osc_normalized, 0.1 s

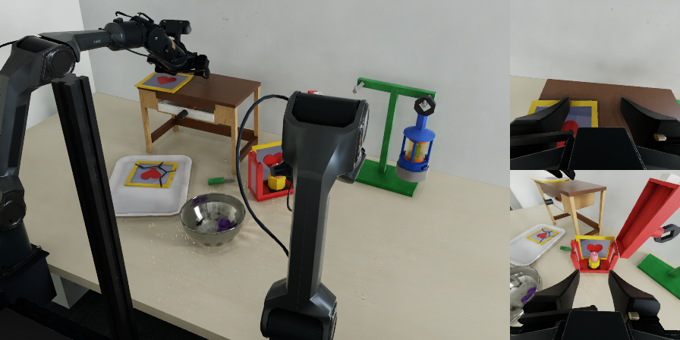R 407 -130 135, 58 62 -53, 73 -69 -1, 49. L 578 243 218, 74 1 -67, 8 -99 7, 87. Camera -442 -448 706, 75 37 -54, 44 -90 0

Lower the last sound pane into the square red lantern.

[0.000, 0.000, 0.000, 0.000, 0.000, 0.000, 0.00, -0.001, 0.000, 0.039, 0.001, -0.004, -0.003, -0.76]
